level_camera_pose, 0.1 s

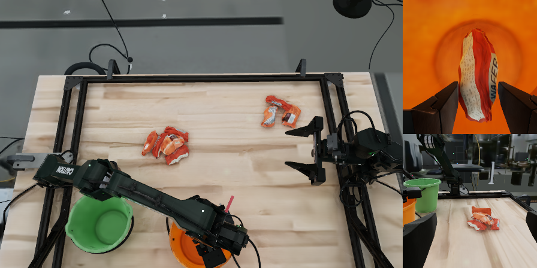R 234 835 314, -100 -1 9, 9 -3 100, 80. L 5 954 105, 4 100 0, 39 -2 -92, 33. Camera 1040, 0 92 39, 100 0 0
R558709329400499509509497600080 L501738276504600500539498408033

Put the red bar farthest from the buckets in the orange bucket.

L501739276503600499539498408000
